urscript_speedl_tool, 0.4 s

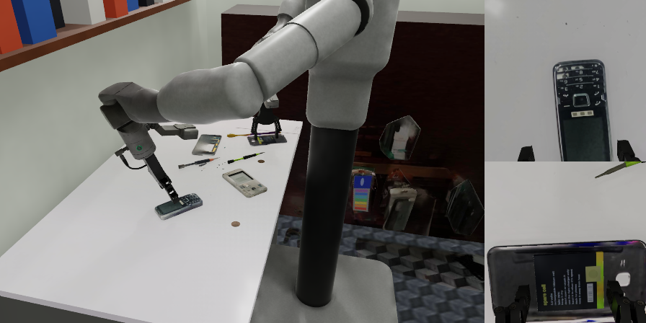R 89 599 1254, 5 96 -27, -98 0 -18, 68. L -185 563 844, 28 94 19, 54 1 -84, 72. Camera 616, 0 49 87, 100 -1 0

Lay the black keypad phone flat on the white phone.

speedl(in_tool([0.008, -0.003, -0.039, -0.05, 0.01, 0.07]), a=5) # right
rq_move(16) # right
speedl(in_tool([0.007, 0.017, 0.088, 0.01, 0.00, -0.05]), a=5) # left
rq_move(0) # left
